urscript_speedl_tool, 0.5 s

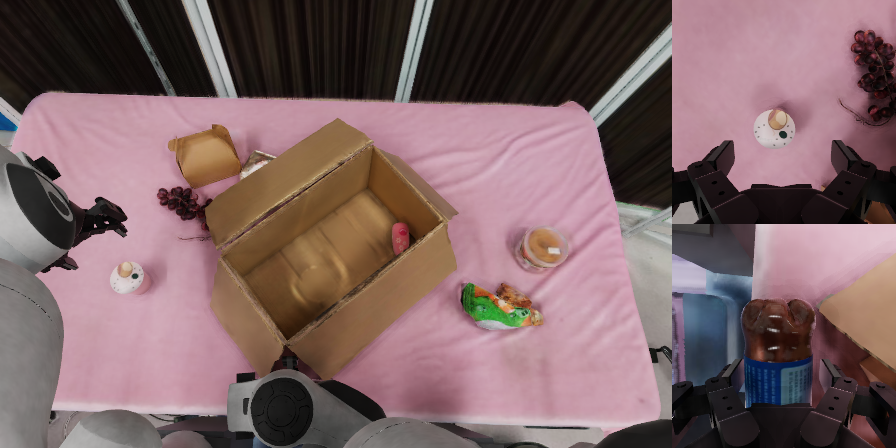R -73 825 -25, -5 100 1, -7 -2 100, 68. L -404 679 215, 0 100 -1, 77 0 64, 85. Camera 855, 1 93 36, 100 -1 0

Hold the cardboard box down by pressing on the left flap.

speedl(in_tool([0.001, -0.003, -0.024, 0.00, 0.00, 0.00]), a=5) # right
rq_move(52) # right
speedl(in_tool([0.000, 0.000, 0.000, 0.00, 0.00, 0.00]), a=5) # left
rq_move(1) # left
